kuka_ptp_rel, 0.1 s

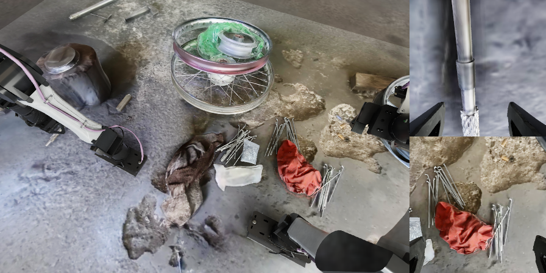R joints -13 76 90 -77 -6 -12, 284 -358 311, 46 0 -89, 0 -100 1, 90. L joints 96 110 65 -47 0 93, -31 624 22, 0 -4 -100, 4 -100 4, 53. Camera -87 -87 714, 39 19 -90, 45 -89 0

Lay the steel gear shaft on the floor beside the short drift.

L: PTP_REL {A1 0.02, A2 0.30, A3 -0.29, A4 0.57, A5 0.02, A6 -0.07}
L: GRIP(53.9)
